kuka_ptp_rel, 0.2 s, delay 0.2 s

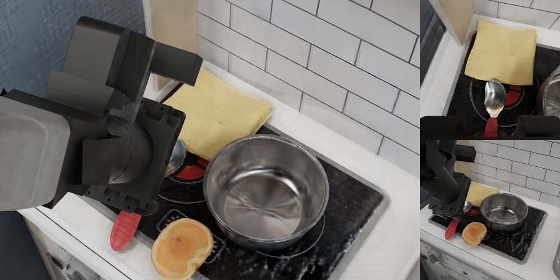R joints 16 94 46 -8 2 2, 336 92 14, 55 13 -82, 23 -97 1, 17. Camera 102 -170 596, 46 34 -82, 60 -80 0

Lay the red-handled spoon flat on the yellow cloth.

PTP_REL {A1 -0.13, A2 -1.73, A3 2.55, A4 -4.65, A5 -0.27, A6 -0.58}
GRIP(8.5)
